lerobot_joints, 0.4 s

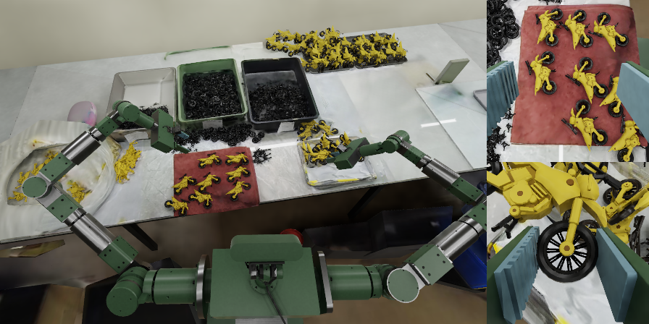R joints 16 34 -15 -95 107 54 -13, 539 -355 129, 37 43 -82, 73 -68 -3, 37. L joints -39 46 22 -88 -141 71 44, 531 279 269, 8 -57 -82, -99 -14 -1, 68. Camera -110 46 1136, 53 0 -85, -2 -100 -1
{"right_j1.pos": 15.8, "right_j2.pos": 33.5, "right_j3.pos": -14.6, "right_j4.pos": -95.2, "right_j5.pos": 107.1, "right_j6.pos": 53.7, "right_j7.pos": -12.6, "right_grip.pos": 42, "left_j1.pos": -39.4, "left_j2.pos": 46.1, "left_j3.pos": 22.2, "left_j4.pos": -88.1, "left_j5.pos": -140.7, "left_j6.pos": 71.1, "left_j7.pos": 44.0, "left_grip.pos": 79}

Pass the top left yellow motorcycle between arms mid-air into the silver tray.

{"right_j1.pos": 14.3, "right_j2.pos": 24.5, "right_j3.pos": -13.5, "right_j4.pos": -100.3, "right_j5.pos": 104.5, "right_j6.pos": 54.4, "right_j7.pos": -14.7, "right_grip.pos": 0, "left_j1.pos": -39.1, "left_j2.pos": 45.9, "left_j3.pos": 22.2, "left_j4.pos": -88.4, "left_j5.pos": -140.8, "left_j6.pos": 70.9, "left_j7.pos": 44.2, "left_grip.pos": 78}
